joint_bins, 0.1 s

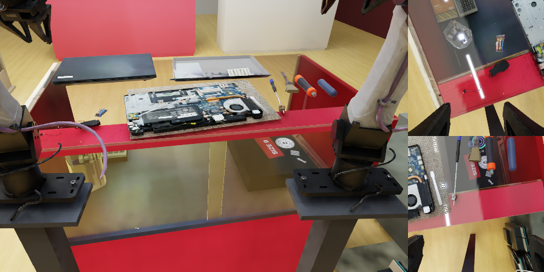R joints -13 75 90 -78 -6 -11, 277 -357 302, 47 -1 -88, -2 -100 0, 90. L joints 12 74 77 -74 9 22, 264 342 236, 34 -8 -94, -19 -98 1, 43. Camera -414 3 417, 83 -5 -55, -5 -100 2

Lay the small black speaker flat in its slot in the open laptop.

128 128 128 128 128 128 255 127 129 118 134 131 141 123
